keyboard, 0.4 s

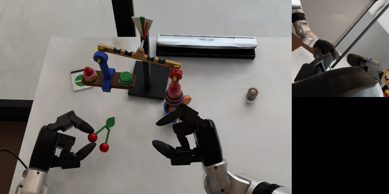R 2 558 248, -98 -17 6, 16 -66 73, 29, tips -13 59 126, -14 96 123, -48 37 56. L -134 625 267, 98 8 17, -13 -35 93, 18, tips 21 73 121, 24 98 126, 51 42 48. Camera 708, -3 87 50, 100 4 0

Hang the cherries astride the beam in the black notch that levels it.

R> a2 f2 k3 j2 z6 L> d17 r14 s4 k2 q4 l15 x7
